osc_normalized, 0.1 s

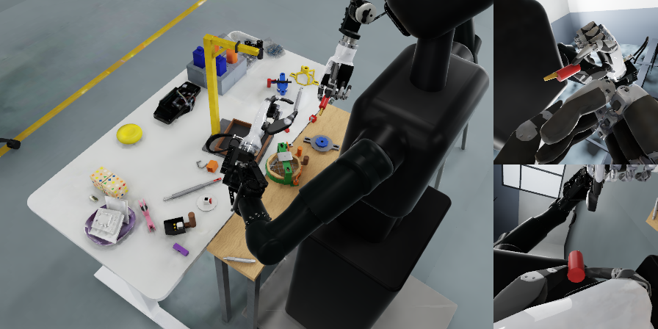R 233 -24 361, -28 95 -14, 27 -6 -96, 17, tips -15 125 191, -16 170 200, -26 128 150, -48 134 143, -69 139 137. L 287 49 348, -56 -74 38, 83 -53 19, 27, tips 57 131 192, 60 181 201, 60 135 146, 80 139 136, 101 145 128. Camera -145 775 1143, 40 -48 -78, -77 -64 0

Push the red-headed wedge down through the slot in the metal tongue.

[0.008, -0.013, -0.022, -0.032, -0.084, 0.049, 1.00, 0.000, 0.000, 0.000, 0.000, 0.000, 0.000, 0.000, 0.000, 0.000, 0.000, 0.000, 0.000, 0.000, 0.000, 0.000, 0.000, 0.000, 0.000, 0.000, 0.000, 0.000, 0.33, 0.000, 0.000, 0.000, 0.000, 0.000, 0.000, 0.000, 0.000, 0.000, 0.000, 0.000, 0.000, 0.000, 0.000, 0.000]
